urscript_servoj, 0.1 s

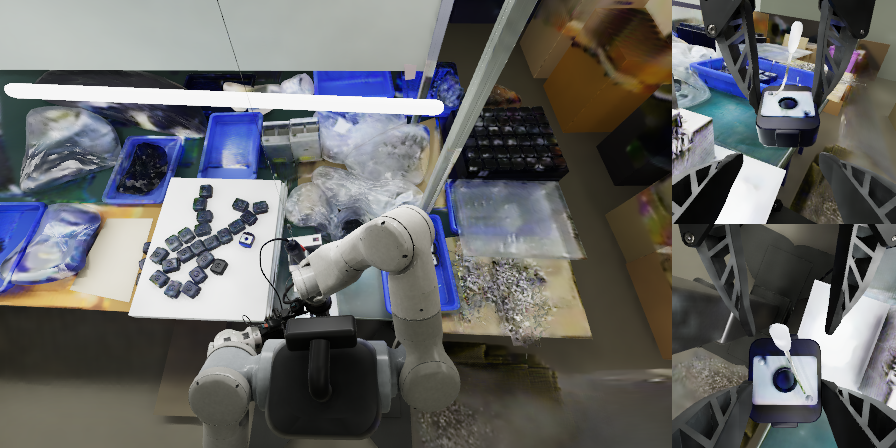R joints 44 -98 -46 -121 101 27 19, 187 16 149, -17 -1 -99, 93 34 -16, 44. L joints 139 -82 -106 -125 -2 0 -77, 169 67 118, 28 -91 -29, -93 -34 16, 58. Camera -21 -28 1197, 45 -1 -89, -5 -100 -1
servoj([0.7634, -1.7063, -0.8066, -2.1079, 1.7591, 0.4666, 0.3316]) # right
rq_move(120) # right
servoj([2.4199, -1.4276, -1.8529, -2.1775, -0.0421, -0.0059, -1.3497]) # left
rq_move(75) # left

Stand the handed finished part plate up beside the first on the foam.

rq_move(163) # right
servoj([2.4175, -1.4360, -1.8338, -2.1951, -0.0231, 0.0128, -1.3385]) # left
rq_move(74) # left
